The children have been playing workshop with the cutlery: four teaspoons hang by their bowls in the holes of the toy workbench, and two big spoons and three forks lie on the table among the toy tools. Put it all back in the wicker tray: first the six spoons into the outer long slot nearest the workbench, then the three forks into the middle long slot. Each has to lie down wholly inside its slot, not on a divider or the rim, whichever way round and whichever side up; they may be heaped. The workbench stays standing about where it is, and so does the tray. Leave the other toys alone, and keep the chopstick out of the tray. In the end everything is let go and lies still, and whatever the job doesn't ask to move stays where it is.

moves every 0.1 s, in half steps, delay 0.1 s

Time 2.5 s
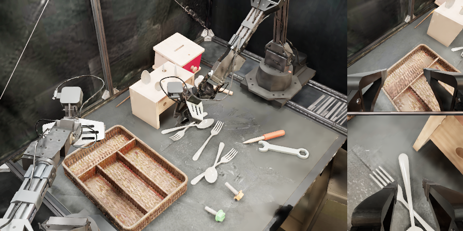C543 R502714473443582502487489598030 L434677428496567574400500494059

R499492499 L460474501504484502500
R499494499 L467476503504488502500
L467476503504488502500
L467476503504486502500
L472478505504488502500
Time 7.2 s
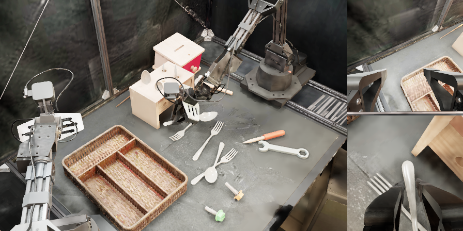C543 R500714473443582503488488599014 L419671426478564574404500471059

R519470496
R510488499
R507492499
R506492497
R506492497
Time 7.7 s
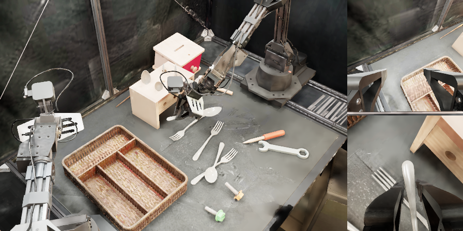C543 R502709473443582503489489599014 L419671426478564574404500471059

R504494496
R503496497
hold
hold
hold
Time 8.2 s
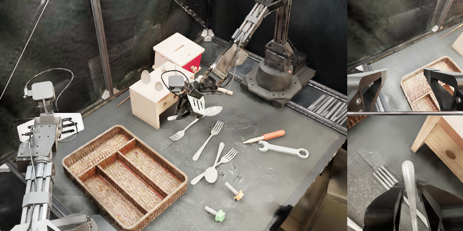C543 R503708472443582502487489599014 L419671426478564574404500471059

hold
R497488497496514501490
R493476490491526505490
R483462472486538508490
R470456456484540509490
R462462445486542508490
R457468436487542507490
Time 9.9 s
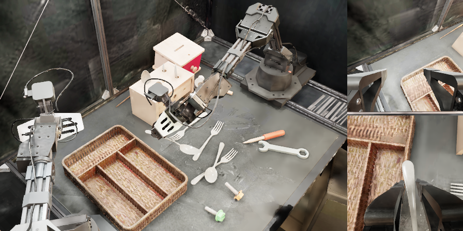C543 R484700445444578527556512582014 L419671426478564574404500471059

R451524456486534508490
R462522467490528507490
R465526480493520504490
R464530487494514505490
R464534490494512505490
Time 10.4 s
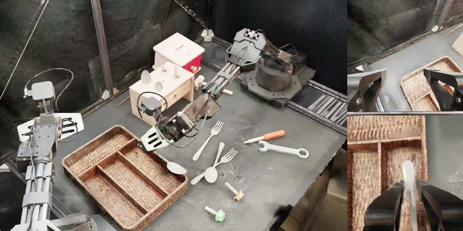C543 R478708437447579532569517571014 L419671426478564574404500471059

R463524496494512505490
R469508502496510504490
R474506508496506504490
R477506508496504504490
R478508509
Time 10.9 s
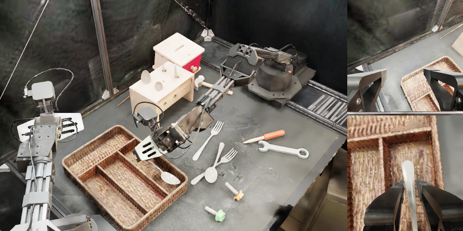C543 R474714435448579533571519567014 L419671426478564574404500471059

R481510509
R480506511498504504490
R480506511
R478504509498504504490
R480498508497504503490
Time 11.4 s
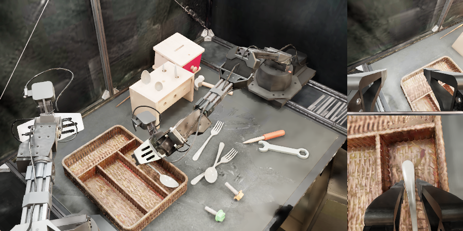C543 R473719436448579533571518568014 L419671426478564574404500471059

R481492509496504504490
R484488509497504503490
R486488508
R487488507
R486486508
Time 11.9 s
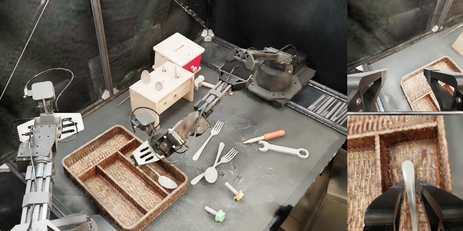C543 R472720436448579533572519567014 L419671426478564574404500471059

R488490508
R491492505
R496492501
R499494499
R499496499
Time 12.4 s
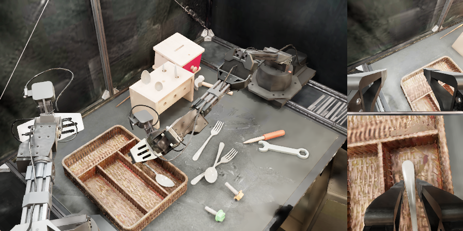C543 R471718437448579533573520566014 L419671426478564574404500471059

hold
hold
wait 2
R501500499500500500514
R501500499500500500509
R501500499500500500507
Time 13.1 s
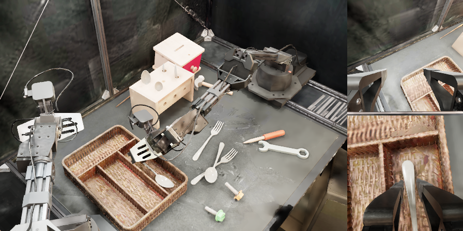C543 R470718437448579533572520566019 L419671426478564574404500471059

hold
hold
hold
R516478491
R530458483
R538448476501486499500
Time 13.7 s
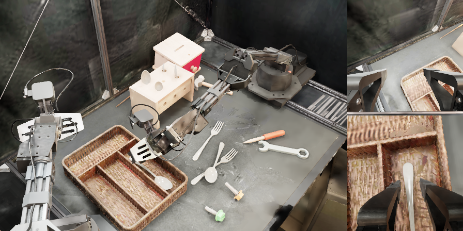C543 R471718437449579534573519566023 L419671426478564574404500471059

R541444470504470496500
R539454477509460492500
R540466485510458490500
R543474493510458490500
R547478495510456490500
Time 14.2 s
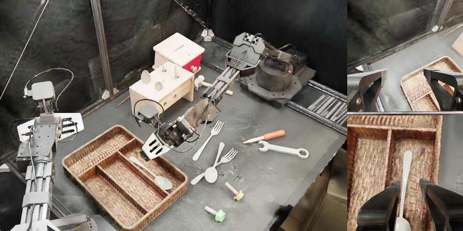C543 R478709434445579527556511582023 L419671426478564574404500471059

R553482495509456489500
R555486498510456488500
R558492504510458488500
R559496505509458489500
R563500509510458490500
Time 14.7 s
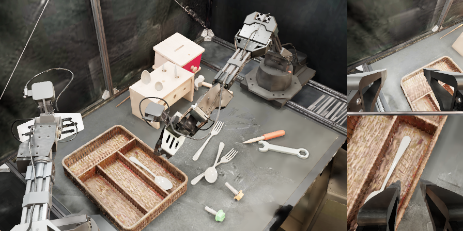C543 R488706434445582516527499596023 L419671426478564574404500471059

R563500509510458490500
R568506511510456488500
R569510512510456488500
R569512515510458488500
R570514517510458488500
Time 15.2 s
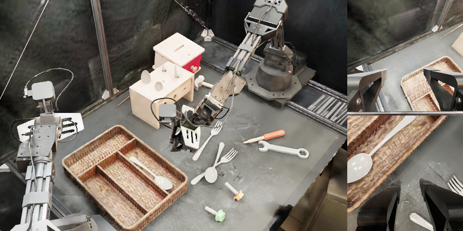C543 R499706437448585505493490599023 L419671426478564574404500471059

R572516518510458488500
R572518518510460488500
R572518518510460488500
R573522520512458486500
R571522521512458486500
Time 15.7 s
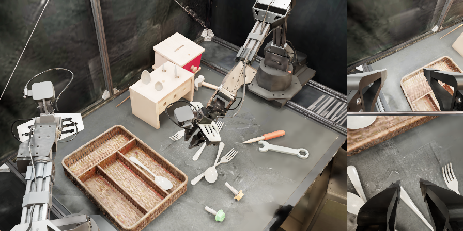C543 R512708441454589497461483590023 L419671426478564574404500471059

R571524521512460486500
R570524520512460486500
R570522520512460486500
R567522519512460486500
R566522518510462485500
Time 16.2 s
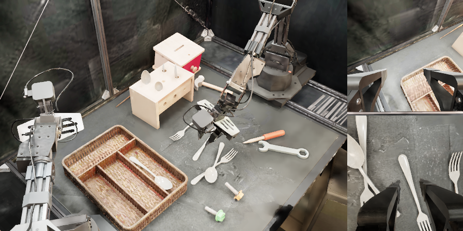C543 R525710445463593492432479570023 L419671426478564574404500471059

R550520513508476488500
R543518512506480489500
R542516513507478490500
R542518513507478490500
R536516510506484492500
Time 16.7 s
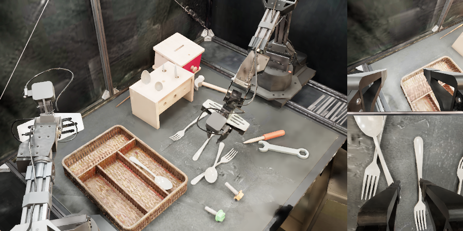C543 R533710447470595490417479552023 L419671426478564574404500471059

R532516508506486492500
R532516508506486492500
R532514508506486492500
R532514508506486492500
R532514508507486490500
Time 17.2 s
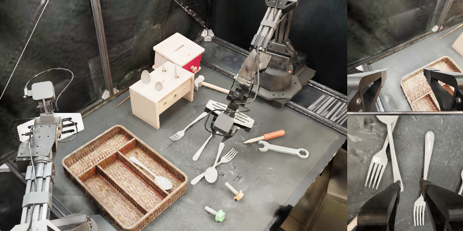C543 R537710448474596490411480540023 L419671426478564574404500471059

R527516508506490492500
R521516508503496494500
R517514506
R515514505
R514514503
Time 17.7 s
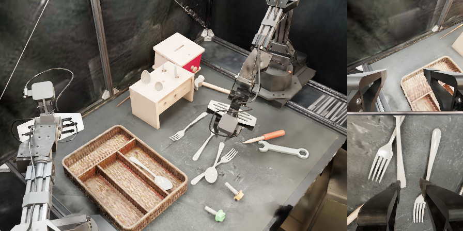C543 R539710448476597491408481535023 L419671426478564574404500471059

R515516505
R513512502
R508510503
R503506503
R500504500
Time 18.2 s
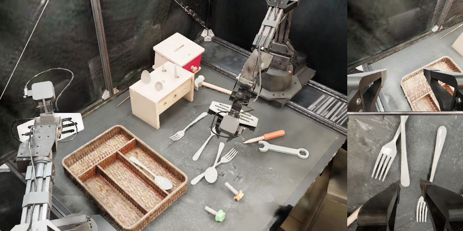C543 R540712449478597491408482534023 L419671426478564574404500471059

R501504501
R501504501
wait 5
R499524499
R497548497
R496556498
R493554498
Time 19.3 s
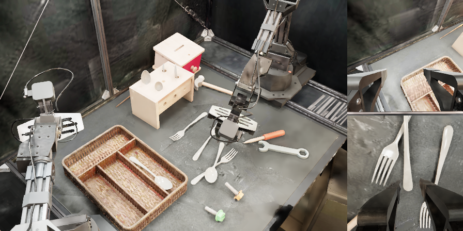C543 R541717448478597491408482535023 L419671426478564574404500471059

R493540501
R493530501
R494518503
R494512503
R494506503
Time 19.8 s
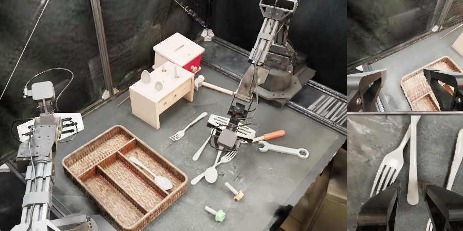C543 R540724448478597491408482534023 L419671426478564574404500471059

R495506507
R497506508
R495504507
R495504507
R495504507
R497504506
R497506508
R497504506
R497504506
R497504506501500499477
R497506506501500499477
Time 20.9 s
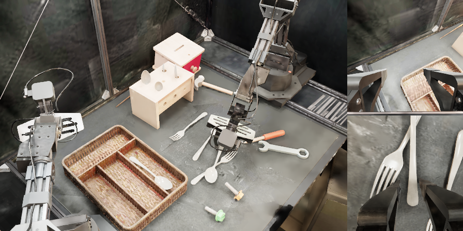C543 R540725447478597490408482534018 L419671426478564574404500471059

R495504507501500499487
R495502507501500499487
R497502506501502499487
R495490507
R498478507
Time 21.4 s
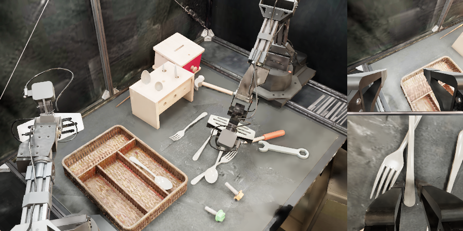C543 R540725447478597490408483534013 L419671426478564574404500471059

R500450506
R503426500
R505408493494498503490
R505400487493498504490
R502426485493498504490
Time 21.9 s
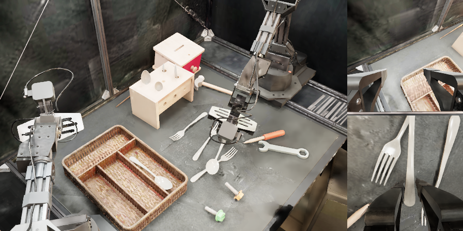C543 R542717452481598495408484535013 L419671426478564574404500471059

R501452480493496504490
R499470479493496504490
R498472477493496504490
R498472477491496505490
R498472477491496505490
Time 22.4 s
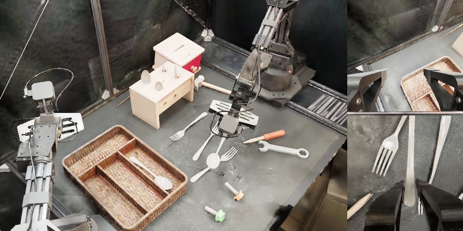C543 R542712452480598495408484536013 L419671426478564574404500471059

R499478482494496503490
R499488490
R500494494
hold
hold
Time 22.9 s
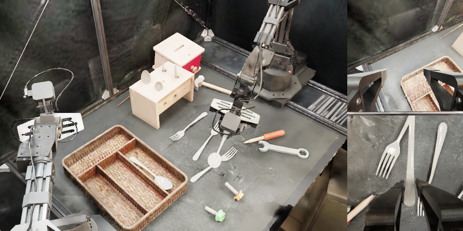C543 R542709449479597492408483534013 L419671426478564574404500471059

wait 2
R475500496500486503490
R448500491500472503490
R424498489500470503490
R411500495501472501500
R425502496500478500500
